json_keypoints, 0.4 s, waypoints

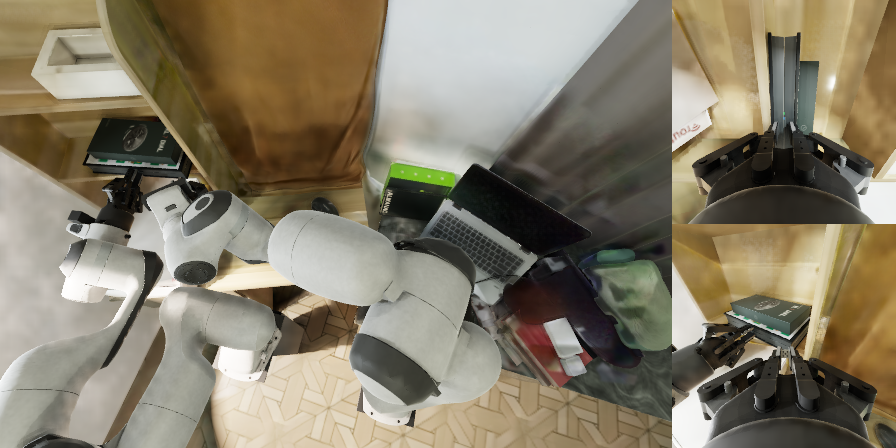R 272 437 380, 65 63 -42, 69 -72 -1, 12. L 284 597 334, 99 14 -1, 1 0 100, 18. Camera -3 -39 1055, 37 9 -92, 25 -97 1
{"right": {"points": [194.1, 361.9, 431.0, 261.3, 448.9, 380.5, 283.5, 425.8, 380.2]}, "left": {"points": [165.4, 579.9, 335.5, 284.4, 597.0, 353.3, 284.0, 596.8, 315.5]}}

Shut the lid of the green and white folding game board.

{"right": {"points": [194.1, 361.9, 431.3, 265.5, 444.5, 380.6, 279.3, 430.1, 380.5]}, "left": {"points": [168.6, 580.4, 348.1, 288.8, 596.8, 361.4, 285.5, 595.7, 316.6]}}
